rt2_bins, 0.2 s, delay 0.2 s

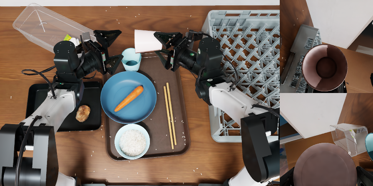R 459 -20 205, 60 77 -19, -29 -1 -96, 62. L 447 105 212, 63 -75 -18, 29 0 96, 97. Camera 49 30 889, 33 1 -94, 0 -100 -1

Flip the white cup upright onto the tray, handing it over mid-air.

0 128 128 128 128 128 128 200 132 119 126 128 128 128 0
